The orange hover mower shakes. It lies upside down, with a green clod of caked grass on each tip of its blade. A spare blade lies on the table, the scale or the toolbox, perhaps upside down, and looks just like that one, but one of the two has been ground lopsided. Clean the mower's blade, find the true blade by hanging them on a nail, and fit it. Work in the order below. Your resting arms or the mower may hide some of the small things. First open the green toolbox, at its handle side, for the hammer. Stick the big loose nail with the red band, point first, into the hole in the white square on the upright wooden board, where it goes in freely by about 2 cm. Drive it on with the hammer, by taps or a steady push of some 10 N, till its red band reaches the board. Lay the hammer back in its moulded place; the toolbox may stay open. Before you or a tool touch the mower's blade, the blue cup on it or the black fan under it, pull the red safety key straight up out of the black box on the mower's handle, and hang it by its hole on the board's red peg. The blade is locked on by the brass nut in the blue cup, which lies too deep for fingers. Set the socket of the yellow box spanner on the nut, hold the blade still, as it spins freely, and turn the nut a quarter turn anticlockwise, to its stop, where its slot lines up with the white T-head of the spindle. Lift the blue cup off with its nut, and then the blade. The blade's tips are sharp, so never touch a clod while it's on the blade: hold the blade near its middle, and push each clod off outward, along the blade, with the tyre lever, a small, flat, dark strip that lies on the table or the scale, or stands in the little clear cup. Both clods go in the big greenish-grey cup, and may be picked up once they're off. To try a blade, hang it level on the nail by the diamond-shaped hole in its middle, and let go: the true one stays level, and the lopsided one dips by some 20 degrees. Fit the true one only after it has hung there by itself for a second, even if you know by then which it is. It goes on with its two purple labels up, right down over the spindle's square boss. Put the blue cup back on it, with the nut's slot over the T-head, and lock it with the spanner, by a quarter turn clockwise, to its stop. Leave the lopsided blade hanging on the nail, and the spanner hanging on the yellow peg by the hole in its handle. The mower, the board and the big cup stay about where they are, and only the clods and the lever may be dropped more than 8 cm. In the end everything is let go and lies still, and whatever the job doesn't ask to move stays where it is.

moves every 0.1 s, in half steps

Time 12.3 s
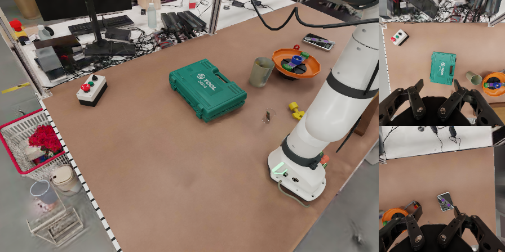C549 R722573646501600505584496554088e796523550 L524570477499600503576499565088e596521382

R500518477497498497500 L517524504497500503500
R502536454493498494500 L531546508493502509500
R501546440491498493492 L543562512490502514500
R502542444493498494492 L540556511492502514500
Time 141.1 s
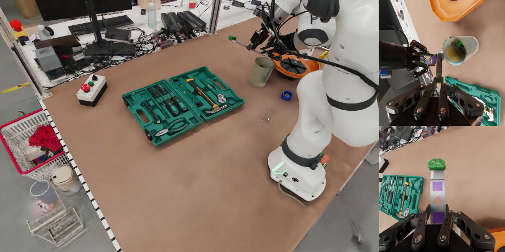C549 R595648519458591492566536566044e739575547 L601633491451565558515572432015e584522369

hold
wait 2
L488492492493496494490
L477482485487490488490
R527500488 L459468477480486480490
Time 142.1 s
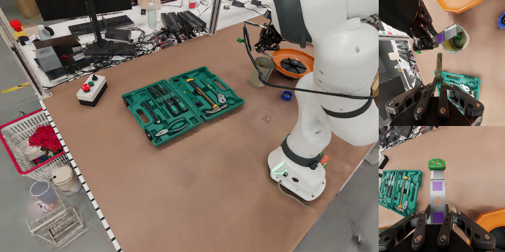C549 R608647512458590493566536566044e746562552 L590625484460585535539550423015e569529359

R556500468 L497488486484488487490
R557498464 L509496484483488483490
R556498466 L510498488482490485490
R554498463 L514498491482488485490
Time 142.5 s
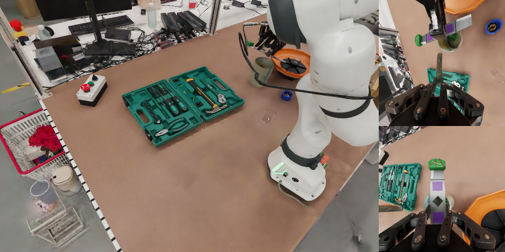C549 R619647505458590492566536566044e751554551 L591624481467592521551536422015e568530360

R550500458500502500490 L519502489483488483490
R548500457 L520502490484490485490
R543498454500504500490 L517502489484488485490
R539498451 L519502489481488484490
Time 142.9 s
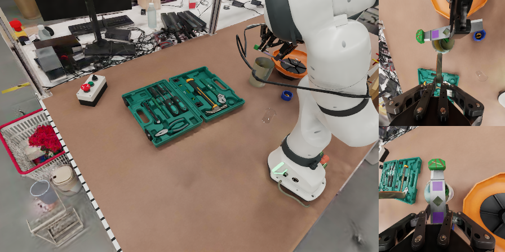C549 R628647495458590493567536565044e754548548 L595624478477597507561520423015e567531365

R537502450 L518500491482490485490
R534502449500504500490e510476464 L518500491484488485490
R528500449e509478460 L521502488483488483490
R528500445500504500490 L518502491484490485490
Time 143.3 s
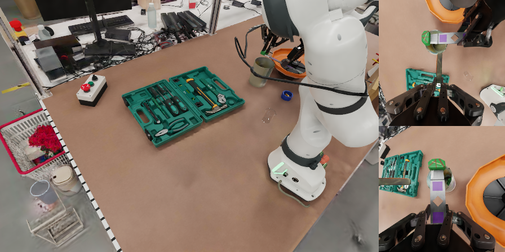C549 R634647482458590493568537564044e756544542 L599625475489599494569503428015e567531369

R525500448 L520502490481488484490
R523500457502504499490 L527504488476484481490
R514502475 L540516509475484479490
R508500493 L549528533480486482490
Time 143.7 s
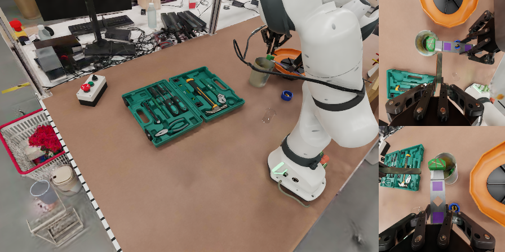C549 R638647474458590494569536563044e756543537 L606627475505597478575482437015e568533378

R500500511 L540526532487490488490
R501502508 L522528524491494493490
L510530522493494494490
L501526525494496496490
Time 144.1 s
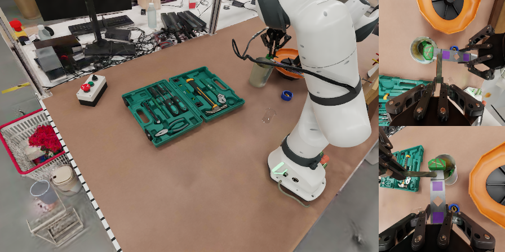C549 R638647475458590494569536563044e756543537 L610633479512595472577473442015e569535388

L488512526
L473498525
L476500522
L482502522
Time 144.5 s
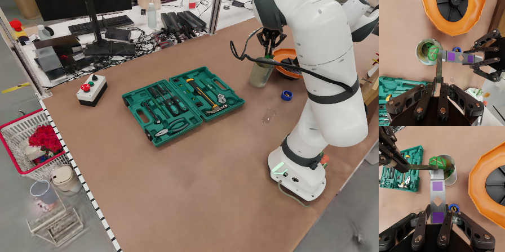C549 R638647475458590494569536563044e756543537 L607634484512595471577473442015e569537392

L484502521
L485500516
L493502509
L493502509
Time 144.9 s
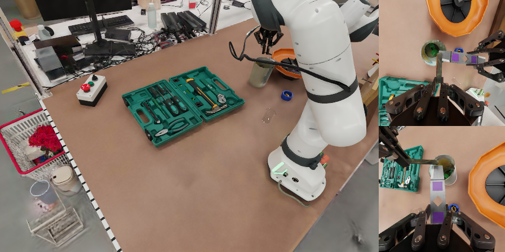C549 R638647475458590494569536563044e756543537 L604634486512595471577473442015e568538394

L491500510
L488500513
L490500512
L493502509
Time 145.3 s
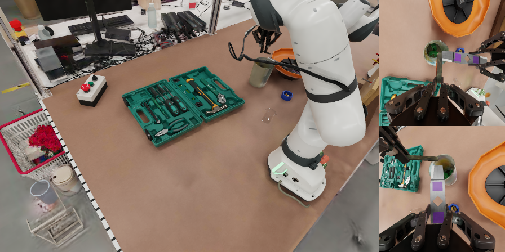C549 R638647475458590494569536563044e756543537 L603634488512595471577473442015e568539395

L496500506
hold
hold
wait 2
R511494500497492499490 L485490482500502504490
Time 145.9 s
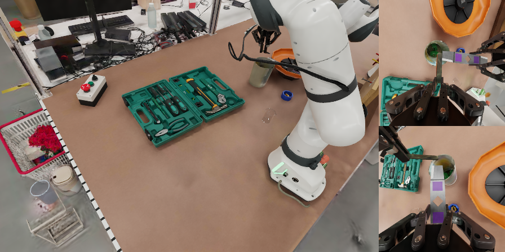C549 R638647475458590494568536563044e757543538 L602633489512595471577473442015e569539394

R524488502494482496490 L471478462500504506490
R536484504491476493490 L463474441499506509490
R538482505491476493490 L469480433497506510490
R535484497491478493490 L478488440495504510490
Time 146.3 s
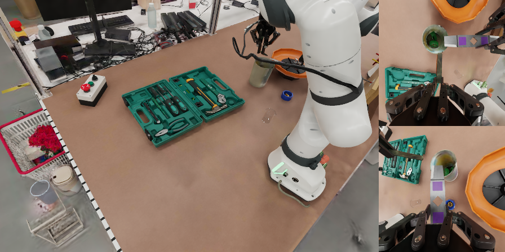C549 R644644475463591483559537572044e760541545 L595629478504595469576477440015e571533385

R535484496491478493490 L488498438496506512490
R534486500493476492490 L498510432497508514490
R535484502493476492490 L503520428497508516490
R536484499491478493490 L505524434497508516490
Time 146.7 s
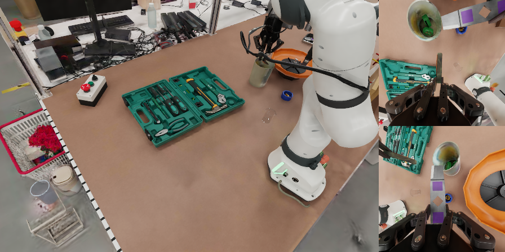C549 R651641475471592473548538579044e763542554 L594631464493594466575483436015e574528377

R535482497491478493490 L507524433495508515490
R536484499491476493490 L512526434495508515490
R536482499491476493490 L510526434496508517490
R536482499491476493490 L508526435497508516490
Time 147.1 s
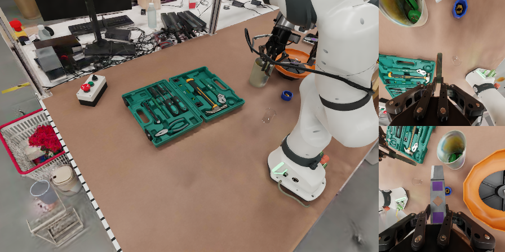C549 R658638476481591464536541584044e765545562 L596636451480591463572488432015e575527372

R536484499491478493490 L509528433497508516490
R535484497491478493490 L511526432497506514490
R535484497492476495490 L509526433495506515490
R536482499492476495490 L510526434495508515490
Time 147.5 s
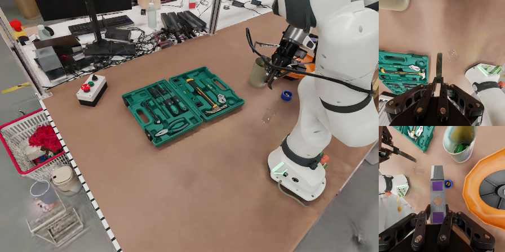C549 R665635476492590457524544587044e767549570 L599641437468586461569493428015e575526368

R536484499490476495490 L510526434496508517490
R539486501487476494490 L511526432497508516490
R538488499487478494490e510518528 L509524439497508514490
R545488500484476497490e514522533 L508522446496506512490
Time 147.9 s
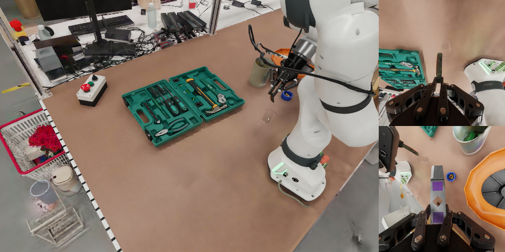C549 R672633476503586449510550586044e768554577 L601646424456581461565498424015e575526367

R552486498480470499490 L505520451496506512490
R558492500476470498490 L504512471498504507490
R555496505474472499490 L502506489
R554498501473472502490
